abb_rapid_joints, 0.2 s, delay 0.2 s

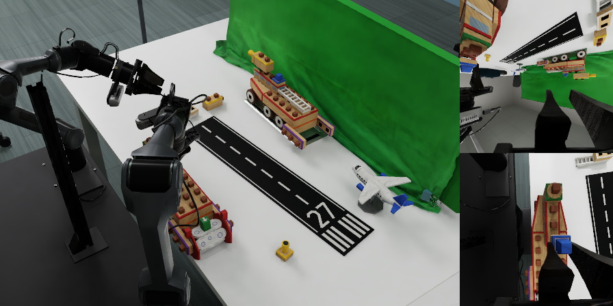R joints 53 91 -71 13 60 -43, 178 7 153, 2 32 -95, 100 -1 2, 31. L joints 22 53 -31 -70 55 -86, 263 224 220, 74 -53 -42, 58 81 0, 37. Camera -192 -832 994, 41 62 -67, 84 -55 0
T_ROB_R: MoveAbsJ [52.9,90.5,-71.2,12.9,59.6,-42.7], vmax, fine, tool0;
T_ROB_R: g_MoveTo 30.9;
T_ROB_L: MoveAbsJ [22.2,53.0,-31.4,-70.3,54.5,-85.9], vmax, fine, tool0;
T_ROB_L: g_MoveTo 37.4;

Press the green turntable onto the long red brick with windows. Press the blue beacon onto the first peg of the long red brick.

T_ROB_R: MoveAbsJ [53.0,90.8,-70.4,13.7,58.7,-42.7], vmax, fine, tool0;
T_ROB_R: g_MoveTo 0.0;
T_ROB_L: g_MoveTo 36.8;
